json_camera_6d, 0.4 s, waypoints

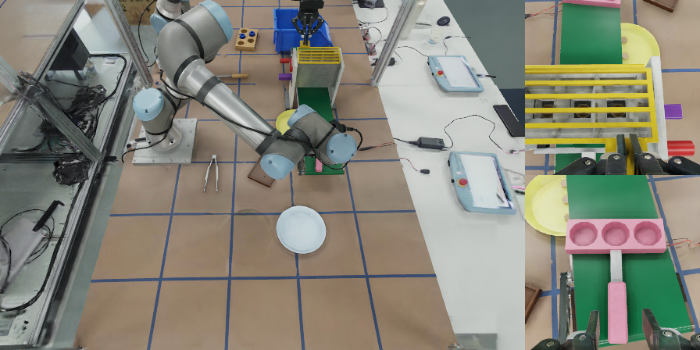R 222 -71 1008, 6 0 100, 99 10 -6, 42. L 179 -554 1134, 0 78 63, -100 -1 1, 8. Camera 998, -1 -50 -87
{"right": {"position": [0.222, -0.071, 1.008], "rotation": [0.102, -0.995, -0.007, 0.993, 0.102, -0.060], "gripper": 0.042}, "left": {"position": [0.179, -0.554, 1.134], "rotation": [-0.015, 0.628, -0.778, -1.000, -0.011, 0.010], "gripper": 0.008}}

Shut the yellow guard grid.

{"right": {"position": [0.222, -0.071, 1.009], "rotation": [0.102, -0.995, -0.009, 0.993, 0.103, -0.059], "gripper": 0.042}, "left": {"position": [0.179, -0.554, 1.139], "rotation": [-0.017, 0.628, -0.778, -1.000, -0.009, 0.015], "gripper": 0.008}}
